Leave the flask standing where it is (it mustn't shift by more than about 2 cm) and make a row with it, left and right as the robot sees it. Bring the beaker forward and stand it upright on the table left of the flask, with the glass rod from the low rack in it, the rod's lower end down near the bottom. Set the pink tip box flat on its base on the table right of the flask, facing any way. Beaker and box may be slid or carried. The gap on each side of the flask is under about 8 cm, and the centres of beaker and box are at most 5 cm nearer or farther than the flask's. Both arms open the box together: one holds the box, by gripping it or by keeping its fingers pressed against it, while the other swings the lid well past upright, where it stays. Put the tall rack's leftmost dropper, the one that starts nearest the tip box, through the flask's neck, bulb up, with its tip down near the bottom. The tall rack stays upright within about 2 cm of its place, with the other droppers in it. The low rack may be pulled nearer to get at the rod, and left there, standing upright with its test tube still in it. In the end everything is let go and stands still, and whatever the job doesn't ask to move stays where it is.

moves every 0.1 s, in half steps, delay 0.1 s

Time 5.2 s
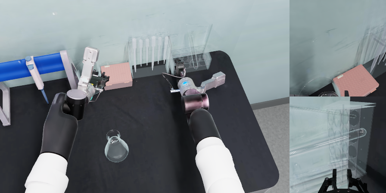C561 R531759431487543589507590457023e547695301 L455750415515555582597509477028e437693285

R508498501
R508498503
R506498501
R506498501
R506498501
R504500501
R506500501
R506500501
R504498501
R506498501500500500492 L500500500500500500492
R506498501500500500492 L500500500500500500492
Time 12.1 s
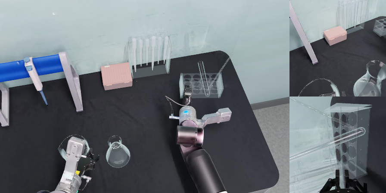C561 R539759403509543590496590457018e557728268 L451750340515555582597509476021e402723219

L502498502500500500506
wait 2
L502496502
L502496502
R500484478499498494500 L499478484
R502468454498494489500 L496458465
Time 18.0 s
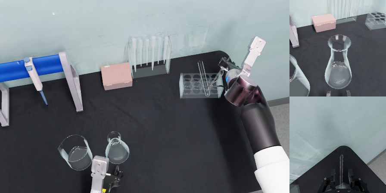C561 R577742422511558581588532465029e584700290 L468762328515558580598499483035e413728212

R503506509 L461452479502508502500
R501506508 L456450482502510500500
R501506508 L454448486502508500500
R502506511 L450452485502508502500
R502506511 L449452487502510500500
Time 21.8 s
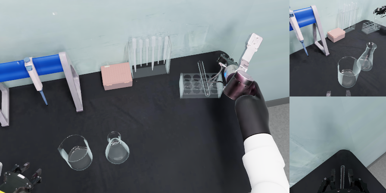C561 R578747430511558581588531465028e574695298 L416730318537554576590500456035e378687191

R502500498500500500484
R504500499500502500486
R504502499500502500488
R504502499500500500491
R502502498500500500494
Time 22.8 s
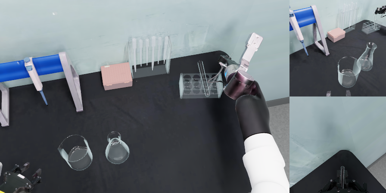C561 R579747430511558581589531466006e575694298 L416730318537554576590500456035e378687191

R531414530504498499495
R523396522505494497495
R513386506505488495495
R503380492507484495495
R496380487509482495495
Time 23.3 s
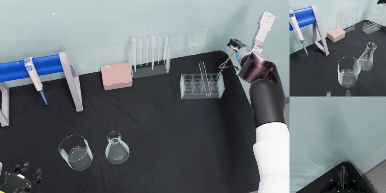C561 R583724434507556583592529473006e579686300 L416730318537554576590500456035e378687191

R498386486507482493495
R479394478507480493495
R458396470509480493495
R445438466507484495495
R439480465505488497495
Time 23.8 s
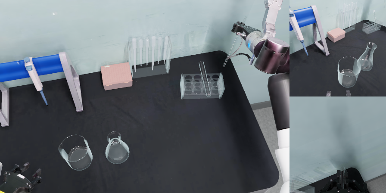C561 R576697428495550586597525491006e590683295 L416730318537554576590500456035e378687191

R437502465501488496495
R459502477500492498495
R459500477502494498495e500524490
R449502469502492498495e498528487
R431504466502488498495
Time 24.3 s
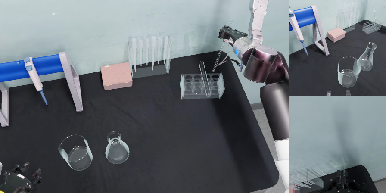C561 R563696421490548587598522499006e592687292 L416730318537554576590500456035e378687191

R455504478500492498495
R453504476500492498495
R444502470502492498495
R431504466502490498495
R453504476502492498495
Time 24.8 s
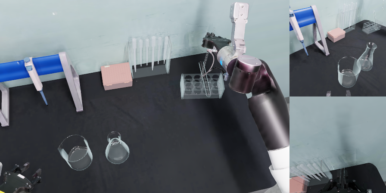C561 R549696414484547587598519507006e592692290 L416730318537554576590500456035e378687191

R452502475502492498495
R444504470501492496495
R431504466502488498495
R452504475500492498495
R453506476500494498495
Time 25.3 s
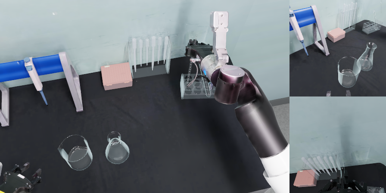C561 R536696408479545587597516515006e590695289 L416730318537554576590500456035e378687191

R440502469502490498495
R429504463502488498495
R455504476500492498495
R453504476500492498495
R444504470503492496495
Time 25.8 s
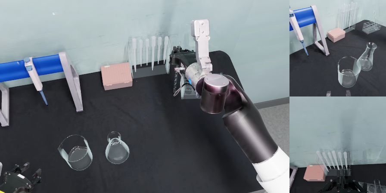C561 R523696401474544586597514522006e588697289 L416730318537554576590500456035e378687191

R429504465503488496495
R453504476500492498495
R455502476500494498495e479516502
R444502470503492496495e473518503
R429504465503488496495
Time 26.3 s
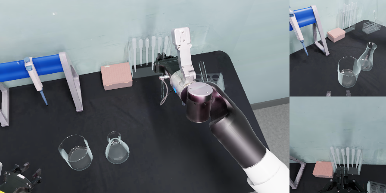C561 R510696395469543585595511529006e584700290 L416730318537554576590500456035e378687191

R455504476500494498495
R455502476500494498495
R444502470502492498495
R431504464503490496495
R455502476502494498495
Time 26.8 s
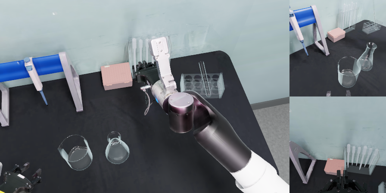C561 R495697388464542583593508536006e578702292 L416730318537554576590500456035e378687191

R453502476502494498495
R446502470502494498495
R430504461502492498495
R455502476
R453504476500494498495
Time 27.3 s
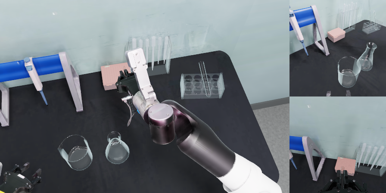C561 R482698380460541582591506541006e571704293 L416730318537554576590500456035e378687191

R446504470500494498495
R434506462502494498495
R457504476
R456506474500496498495
R448506471500496498495
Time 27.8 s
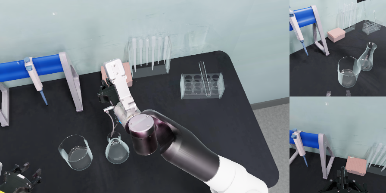C561 R469699374458541581589504544006e563706294 L416730318537554576590500456035e378687191

R432508462500494498495
R457504476
R455504476500496500495
R448506473502496498495e459510493
R434508462502494498495e451510491
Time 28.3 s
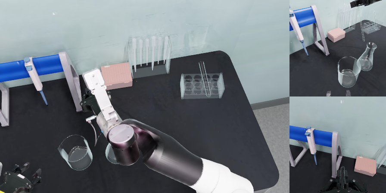C561 R456700367456540580588502547006e555707294 L416730318537554576590500456035e378687191

R456510474
R458510474500496498495
R454508474
R450506471
R461504479500496500495
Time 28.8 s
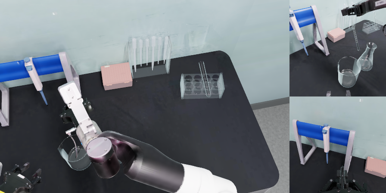C561 R443702359454540579586501550006e545708293 L416730318537554576590500456035e378687191

R474504485
R480502488
R481502491e492486509
R483502491500498498495e496484511
R487502494
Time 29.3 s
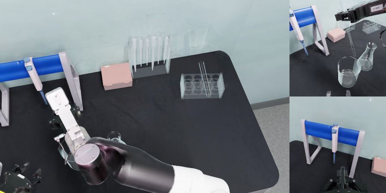C561 R437702356452540578585501552006e540707293 L416730318537554576590500456035e378687191

R489504494
R487504492
R487502492
R489502494e498488510
R494500497e504488511
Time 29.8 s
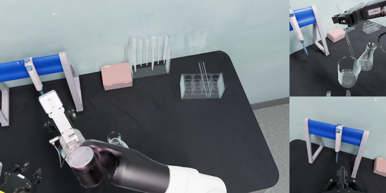C561 R433703354452540578585500553006e538706293 L416730318537554576590500456035e378687191

hold
R506502503
R504504501
R504504501
R502504500
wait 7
R502530498
R503560496
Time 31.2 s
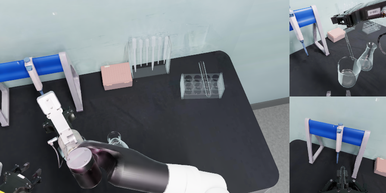C561 R433703354452540578585500553006e539704294 L416730318537554576590500456035e378687191

R505554497
R504554499
R502560498
R505578495
R503550496
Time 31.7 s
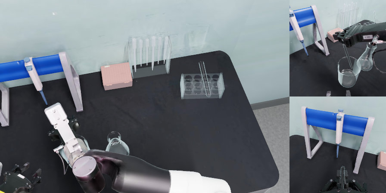C561 R433718353452540578585501553006e542708292 L416730318537554576590500456035e378687191

R503548496
R502552498e511506498
R505560497e513506498
R502546498
R500530498
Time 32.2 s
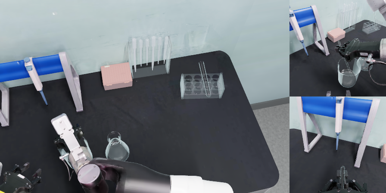C561 R434731352452540578585500552006e544711290 L416730318537554576590500456035e378687191

R502526498
R500522498
R500520498
R500516498
R500514500
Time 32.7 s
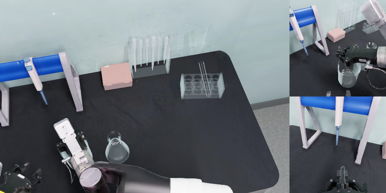C561 R434737352452541578585500552006e545712289 L416730318537554576590500456035e378687191

R500516500
R500516500
R500512498e503494507
R500506498e503492507
hold
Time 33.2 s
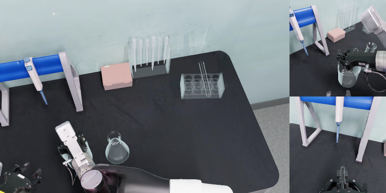C561 R434740351452541578585500553006e545712289 L416730318537554576590500456035e378687191

hold
hold
R500498502502500500526
R500498502502500500526
R500500502500498500519
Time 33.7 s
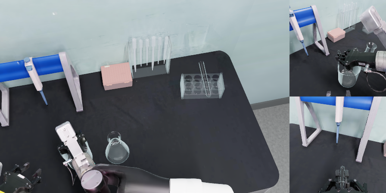C561 R434741351452540578585500553018e545712289 L416730318537554576590500456035e378687191

hold
hold
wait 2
R510476488497504506500
R521456475494506509500
R518458481490510521500
